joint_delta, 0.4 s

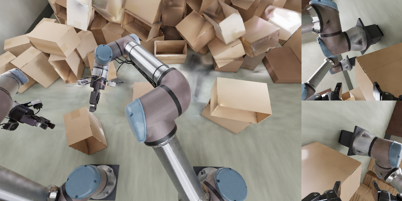R joints 126 -41 50 -49 -49 -81, 323 331 309, -84 20 -50, -53 -26 81, 58. L joints 134 -64 92 -48 -114 99, 229 530 309, -33 -90 -30, 37 17 -91, 59. Camera -6 -6 960, 51 4 -86, 2 -100 -4

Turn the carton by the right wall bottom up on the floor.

R504534559406503504501 L493558549392493497499
